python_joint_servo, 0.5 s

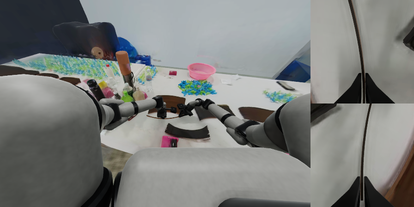R joints -21 26 -22 -67 -22 -17 -80, 515 -138 16, -16 56 -81, 96 27 -1, 5. L joints -41 16 -66 -76 -13 39 -56, 498 1 16, -3 -18 -98, -100 9 1, 5. Torso joints 640. Base. Camera 63 61 632, 70 1 -72, 0 -100 -1
right.servo_j([-0.365, 0.461, -0.376, -1.176, -0.380, -0.299, -1.400])
right.gripper.move(0.005)
left.servo_j([-0.709, 0.274, -1.146, -1.324, -0.232, 0.673, -0.972])
left.gripper.move(0.005)
torso.move(0.640)
base.move(0.000, 0.000, 0.000)

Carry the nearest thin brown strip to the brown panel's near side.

right.servo_j([-0.381, 0.461, -0.392, -1.151, -0.376, -0.308, -1.384])
right.gripper.move(0.013)
left.servo_j([-0.708, 0.274, -1.142, -1.325, -0.232, 0.668, -0.966])
left.gripper.move(0.013)
